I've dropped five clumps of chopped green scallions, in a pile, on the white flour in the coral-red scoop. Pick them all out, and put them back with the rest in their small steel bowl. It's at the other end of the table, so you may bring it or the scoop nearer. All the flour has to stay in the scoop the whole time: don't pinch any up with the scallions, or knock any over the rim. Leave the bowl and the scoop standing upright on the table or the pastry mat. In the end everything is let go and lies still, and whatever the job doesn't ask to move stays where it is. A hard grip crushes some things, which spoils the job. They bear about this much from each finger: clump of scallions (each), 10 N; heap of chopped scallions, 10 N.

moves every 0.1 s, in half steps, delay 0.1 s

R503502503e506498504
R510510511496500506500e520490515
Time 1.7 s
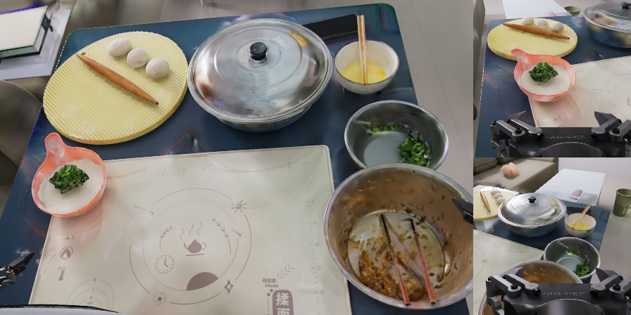C555 R565638329472557577593497536102e560608187 L369681332526557578596495471102e363632186

R522520522491498511500e543480534
R535534535486498515500e562470553
R543546547483498518500e574464571
R549558560480500521500e582460591
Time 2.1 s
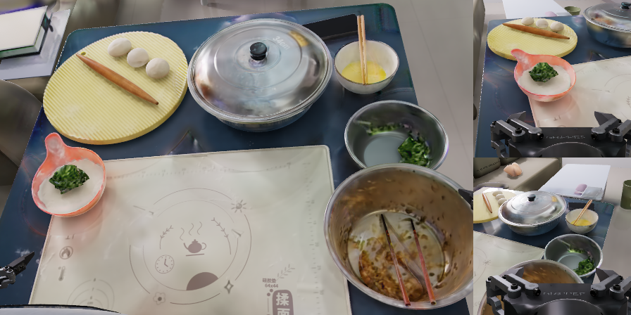C555 R569641333467559574593505537102e566605192 L369681332526557578596495471102e363632186

R552568569475502521500e582458610
R553578577473502519500e580460628
R550586587472502518500e571464645
R547594592471504516500e560472657
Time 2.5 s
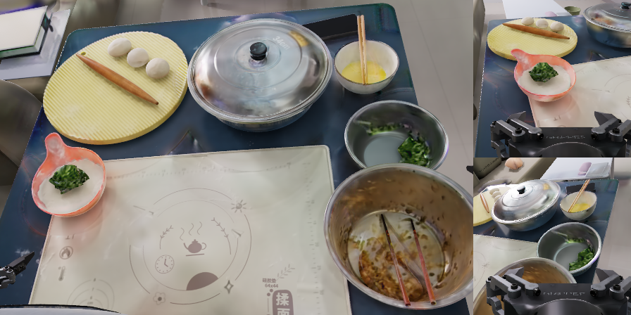C555 R579655349457565563590527534102e583596217 L369681332526557578596495471102e363632186

R539598594470506512500e543480663
R531598595471506509500e527488666
R522594594475506506500e511496661
R515586590480506502500e497506651
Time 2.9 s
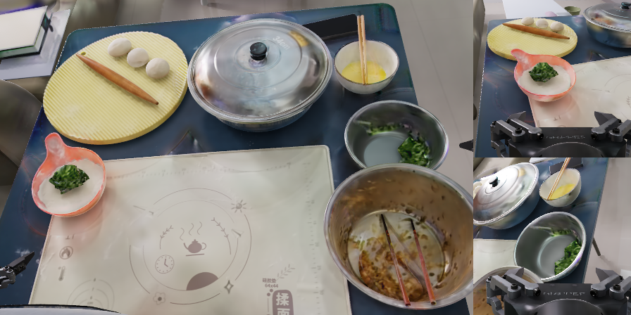C555 R585673369452571552588541524102e591592248 L369681332526557578596495471102e363632186

R508574584483504499500e487508635
R502562577487502498500e480512618
R497552562489502497500e477514596
R498538545492502496500e480512568
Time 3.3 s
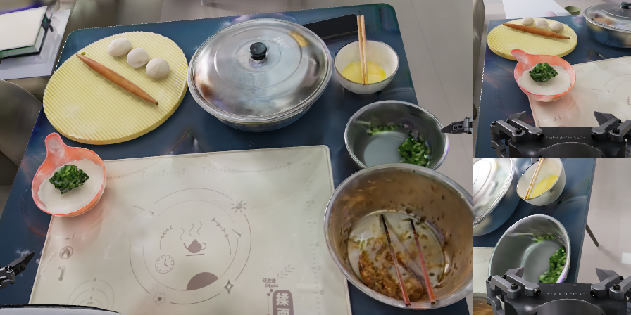C555 R585685384453575546588544518102e590594272 L369681332526557578596495471102e363632186

R501524527e488508540
R501512510e495504516
R503504501
hold
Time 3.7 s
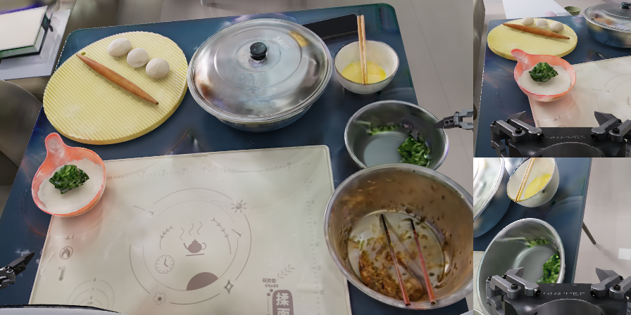C555 R585690390454577544589543516102e587595281 L369681332526557578596495471102e363632186

hold
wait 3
R490514509498500501460
R483528520500500500460
R478536524500500500460
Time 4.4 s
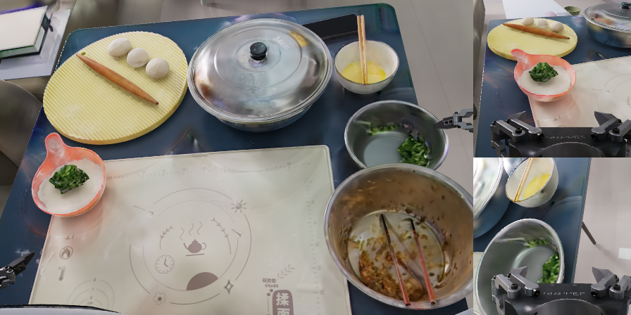C555 R584692391454577544589544516084e587596283 L369681332526557578596495471102e363632186

R483530518500500500462e485498537
R487524517500500500474e485490537
R494516508499498496486
R496512508
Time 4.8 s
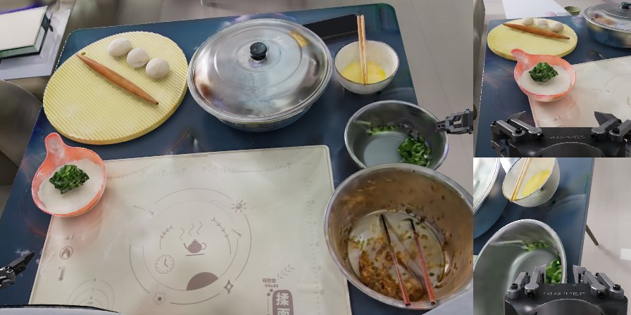C555 R580698395454577543588544516038e584596290 L369681332526557578596495471102e363632186

R494510508
R492512507e489490525
R496508506e489484525
R499506503
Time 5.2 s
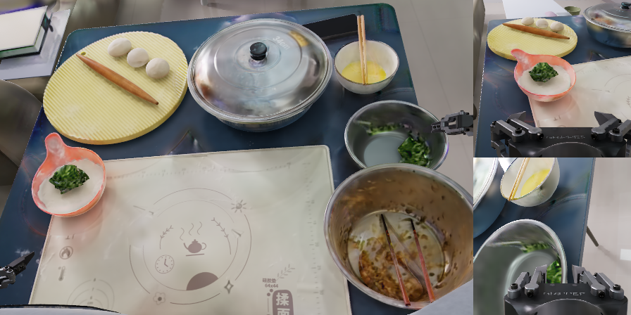C555 R579700396454577544589544516037e582596292 L369681332526557578596495471102e363632186

R497504505
R494506506
R494508506e490492520
R497506505e488488521
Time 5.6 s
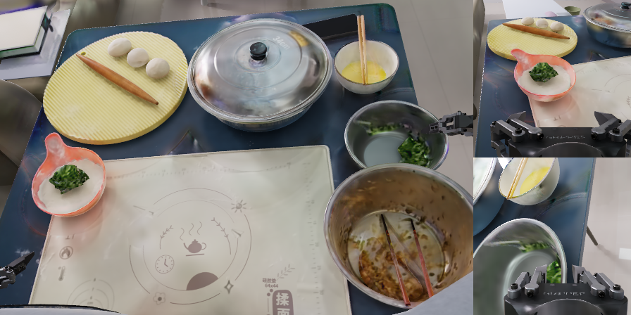C555 R578701397454577544589543516037e581595295 L369681332526557578596495471102e363632186

R500502500499500498463
R503498501500500500463
R498496501501500502475
R500498500500500500493
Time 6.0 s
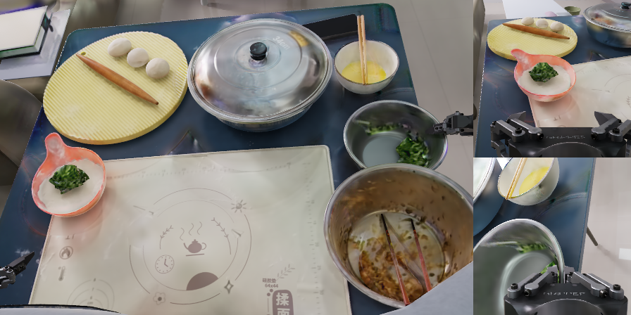C555 R578702397454578543589543516008e580594297 L369681332526557578596495471102e363632186

R498498501500500500492
R498496501501500502492
hold
hold
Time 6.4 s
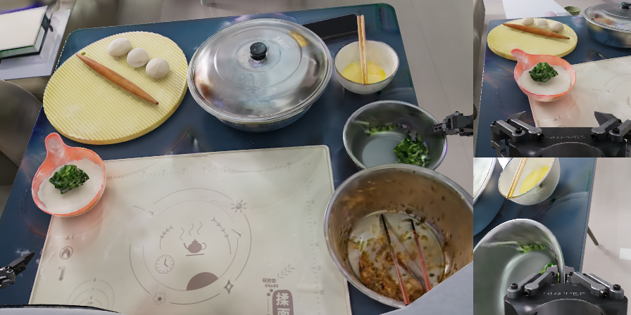C555 R578702397454578543589543516008e580594297 L369681332526557578596495471102e363632186

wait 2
R499486515
R494472527
R477452539
R461438540
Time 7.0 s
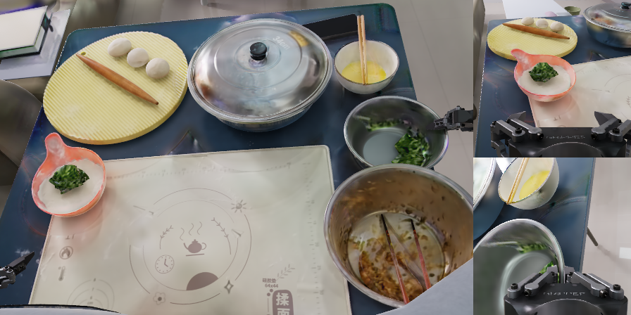C555 R578699400454578543589544515008e579592298 L369681332526557578596495471102e363632186

R442430523e504440492
R432426505e509432476
R428430486
R427432482
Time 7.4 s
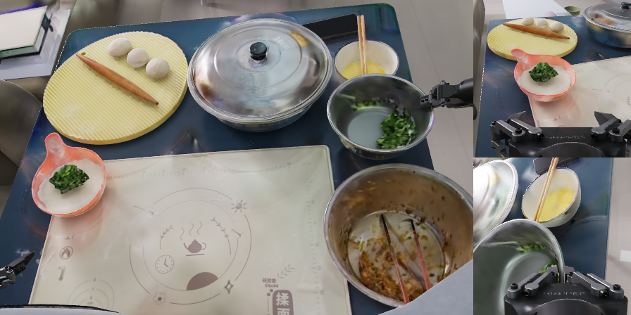C555 R568685404455578544589543515008e580583295 L369681332526557578596495471102e363632186

R419436478
R418440474
R423450471e507456464
R430454472e501456472
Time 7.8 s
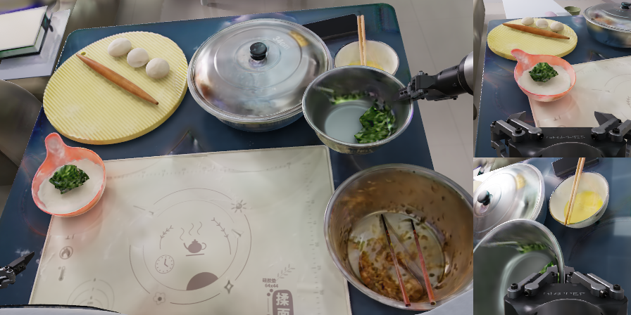C555 R555674400455578544589544515008e584575286 L369681332526557578596495471102e363632186

R438462470
R436464471
R438464470
R438462470e496462480
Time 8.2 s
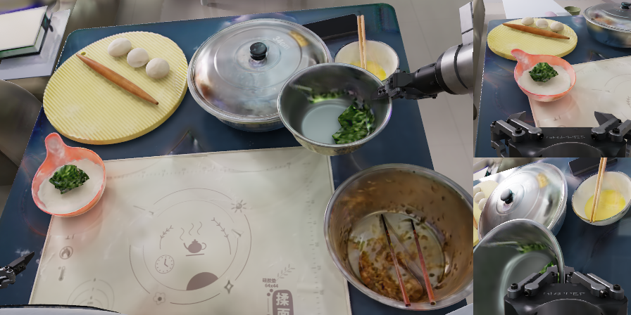C555 R543666395455578544589543515008e585569280 L369681332526557578596495471102e363632186

R436462471e491454484
R440464471
R438464472
R438464470
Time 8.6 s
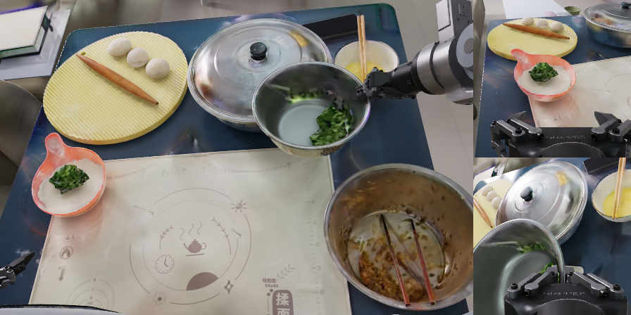C555 R532659389454578544589544515008e584563276 L369681332526557578596495471102e363632186

R438464470e486454490
R439464469e479444494
R444464470
R444466470
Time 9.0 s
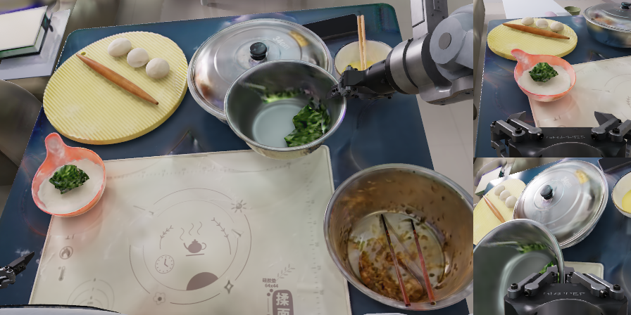C555 R520651384454577544588544515008e582556273 L369681332526557578596495471102e363632186

R453474478e480460498
R465480484e476456504
R479488486
R481490487
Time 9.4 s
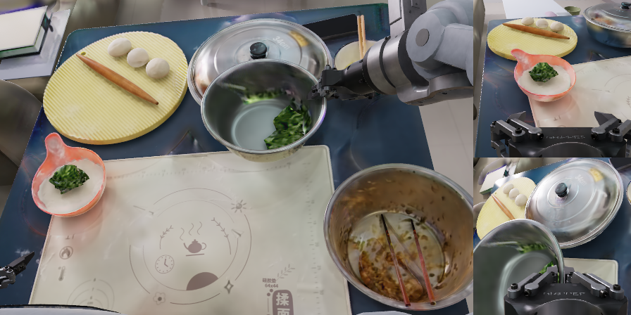C555 R512646380454577544588544516008e579550272 L369681332526557578596495471102e363632186

R489496493
R495498497e489482504
Re489484506
hold
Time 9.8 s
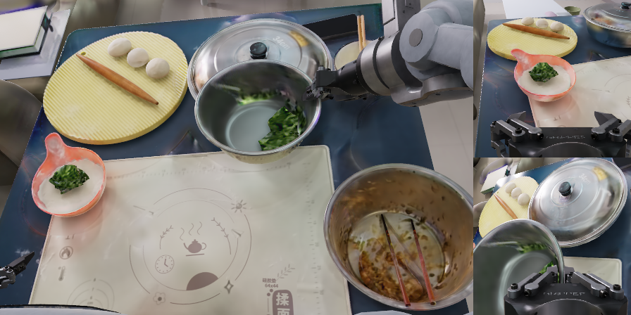C555 R510645379454577543588544516008e578548272 L369681332526557578596495471102e363632186

hold
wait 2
R499506503499500498493e494494508
R492520513500498494493e487492530
R479542526501496489492e474490561
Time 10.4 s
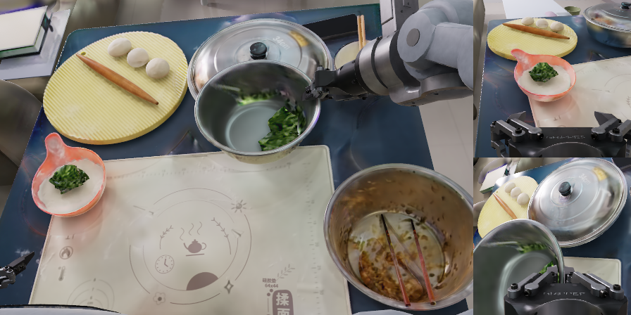C555 R510646379454577544589544516008e577547272 L369681332526557578596495471102e363632186

R461562536501492489493e460492589
R436584536499488490493e449502614
R407602531499486490493e439520629
R377616517498482494493e431540636
